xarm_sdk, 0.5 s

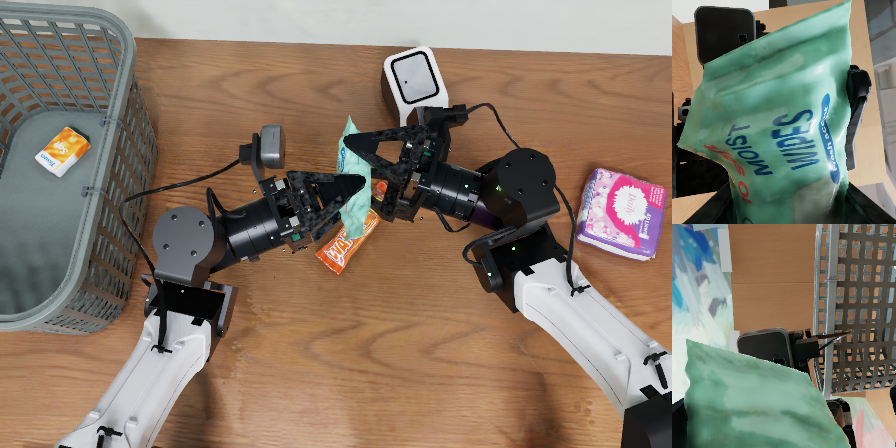R 367 35 313, 29 96 6, 3 5 -100, 87. L 324 36 324, 37 -92 12, -16 6 98, 41. Camera 69 56 888, 36 0 -93, 2 -100 1
right.set_servo_cartesian([366.9, 34.8, 312.8, -86.6, -1.0, -16.7])
right.set_gripper_position(816)
left.set_servo_cartesian([324.2, 35.7, 324.2, 83.2, -7.5, 22.8])
left.set_gripper_position(385)

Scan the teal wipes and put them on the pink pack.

right.set_servo_cartesian([366.5, 35.3, 315.3, -86.4, -0.5, -16.9])
right.set_gripper_position(684)
left.set_servo_cartesian([326.1, 36.6, 328.1, 82.8, -8.2, 23.3])
left.set_gripper_position(330)
